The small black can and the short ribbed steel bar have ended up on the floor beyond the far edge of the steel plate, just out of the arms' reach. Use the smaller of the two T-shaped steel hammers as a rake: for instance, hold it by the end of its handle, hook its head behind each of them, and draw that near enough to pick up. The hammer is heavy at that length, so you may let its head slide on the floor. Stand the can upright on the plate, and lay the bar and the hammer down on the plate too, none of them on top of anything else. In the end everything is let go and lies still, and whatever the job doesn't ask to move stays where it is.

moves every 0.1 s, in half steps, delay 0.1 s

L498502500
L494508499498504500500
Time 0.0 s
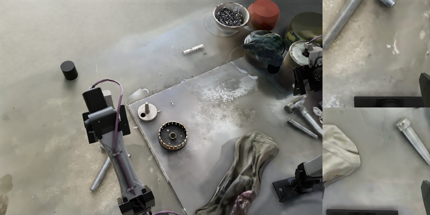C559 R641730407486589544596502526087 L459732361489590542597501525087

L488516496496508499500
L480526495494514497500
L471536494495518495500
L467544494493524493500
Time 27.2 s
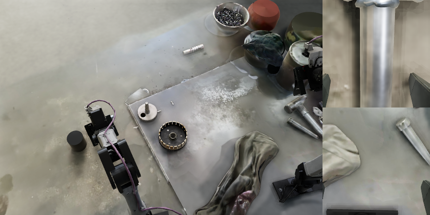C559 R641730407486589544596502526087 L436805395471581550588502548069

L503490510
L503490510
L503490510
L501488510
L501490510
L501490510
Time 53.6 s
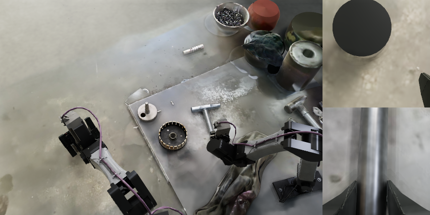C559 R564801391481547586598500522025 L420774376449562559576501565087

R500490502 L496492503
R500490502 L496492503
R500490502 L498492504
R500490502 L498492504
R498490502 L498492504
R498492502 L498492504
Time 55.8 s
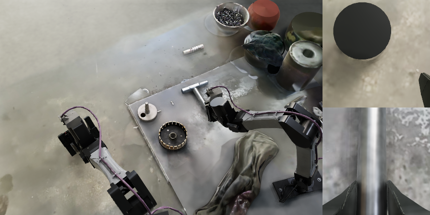C559 R559796426468555577591496541025 L419773377448562559576501565087

R416432592516476518490
R419430592516476518490
R418432592516476518490
R416432592518476520490
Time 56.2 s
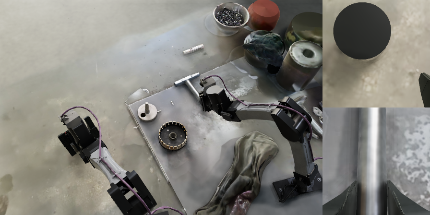C559 R553795439462554575588496547025 L419773377448562559576501565087

R413430594518476520490
R429432565518480518490
R427432565518480518490
R422434573518480518490
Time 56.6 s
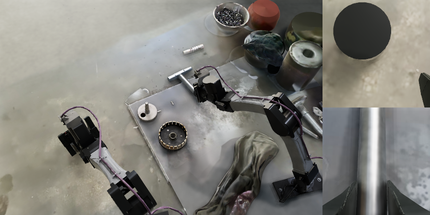C559 R546795450457553573585497552025 L419773377448562559576501565087

R414432586520480521490
R418434588521480521490
R418434588521480523490
R421434583521482523490
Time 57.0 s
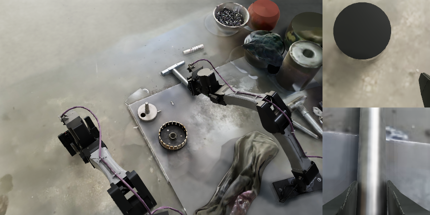C559 R539796462452550572583498556025 L419773377448562559576501565087

R429444582521482523490
R437452581523484523490
R446460578521484523490
R459456555518486520490
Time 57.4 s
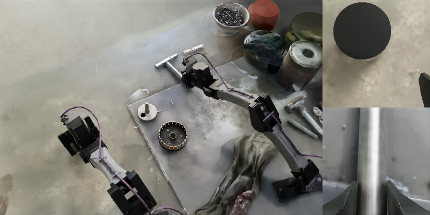C559 R532799474448545572581498559025 L419773377448562559576501565087

R473460541518488518490
R480466532516490518490
R482472530516492516490
R486476528514494516490
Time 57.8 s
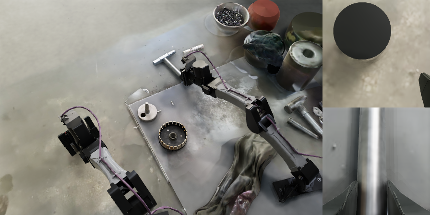C559 R530801480445541573579499561025 L419773377448562559576501565087

R488480527512494514490
R489480525512494514490
R491480523510494513490
R493482521511496511490
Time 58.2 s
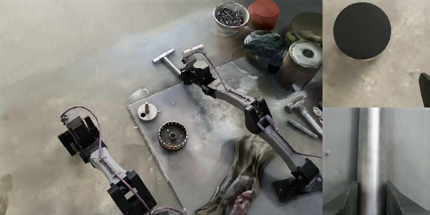C559 R530803482443538573579499562025 L419773377448562559576501565087

R493484521511496511490
R495488522511496511490
R495486520509496511490
R496486518507496509490
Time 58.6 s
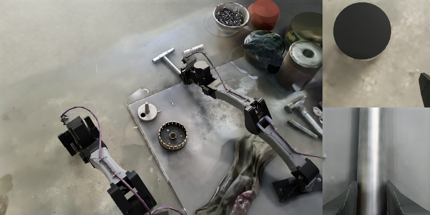C559 R530803483443537573579499562025 L419773377448562559576501565087

R494486515507496509490
R494486513507496509490
R494486511507496509490
R494486511507496509490
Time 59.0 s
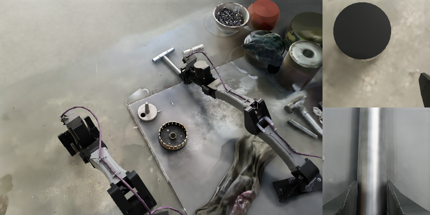C559 R530803484443536574579499562025 L419773377448562559576501565087

R496488512505496509490
R494488511505496509490
R494488511507496509490
R494486511507496509490
R497486510505496507490
R495488509505496509490
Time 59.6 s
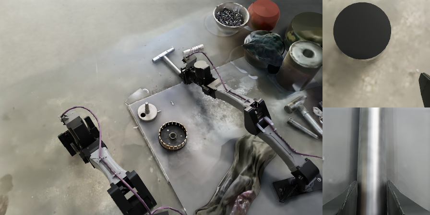C559 R530803484443536574579499562025 L419773377448562559576501565087

R495486509507496509490
R495486509507496509490
R497488510505496507490
R497488510505496507490
R497486510505496507490
R512446514505512507490
R530404516505526507490
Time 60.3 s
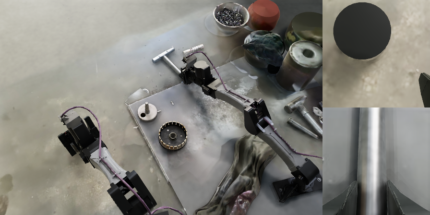C559 R530803484442535574579499562025 L419773377448562559576501565087

R545382524509540507490
R554360533515552510490
R542366536518544514490
R543360540524546515490
